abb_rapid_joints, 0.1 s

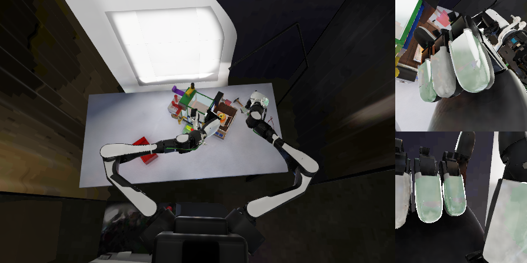R joints -8 -59 65 -71 -59 36, 545 -253 169, 49 62 -61, -79 61 -2, 33, tips 44 106 74, 49 47 79, 24 79 11, 36 79 -5, 51 78 -21. L joints 6 -72 39 68 28 80, 453 -12 260, 75 18 -63, 22 -97 -1, 39, tips 19 -108 69, 21 -42 72, 16 -78 7, 32 -76 -5, 50 -74 -17. Camera 6 18 1191, 35 0 -94, 1 -100 1
T_ROB_R: MoveAbsJ [-7.9,-58.6,65.2,-70.8,-59.4,35.8], vmax, fine, tool0;
T_ROB_R: g_MoveTo 32.8;
T_ROB_R: Set_thumb [44.3,106.3,74.4];
T_ROB_R: Set_index [49.3,47.2,79.2];
T_ROB_R: Set_middle [24.3,79.0,10.8];
T_ROB_R: Set_ring [36.1,79.0,-5.5];
T_ROB_R: Set_little [50.8,77.7,-20.7];
T_ROB_L: MoveAbsJ [5.8,-72.0,39.1,68.2,28.1,79.9], vmax, fine, tool0;
T_ROB_L: g_MoveTo 38.6;
T_ROB_L: Set_thumb [19.1,-108.4,69.1];
T_ROB_L: Set_index [21.5,-41.6,71.9];
T_ROB_L: Set_middle [15.9,-77.5,7.0];
T_ROB_L: Set_ring [32.4,-76.5,-5.2];
T_ROB_L: Set_little [49.6,-74.3,-17.3];

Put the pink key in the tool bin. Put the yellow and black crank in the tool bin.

T_ROB_R: MoveAbsJ [-2.0,-58.6,61.8,-68.9,-60.3,30.6], vmax, fine, tool0;
T_ROB_R: g_MoveTo 39.6;
T_ROB_R: Set_thumb [44.4,106.2,74.4];
T_ROB_R: Set_index [49.3,47.3,79.2];
T_ROB_L: MoveAbsJ [8.1,-66.4,40.7,70.9,17.0,80.3], vmax, fine, tool0;
T_ROB_L: g_MoveTo 45.6;
T_ROB_L: Set_thumb [19.1,-108.1,69.0];
T_ROB_L: Set_index [21.5,-42.0,71.8];
T_ROB_L: Set_middle [15.9,-77.5,7.1];
T_ROB_L: Set_little [49.6,-74.3,-17.4];
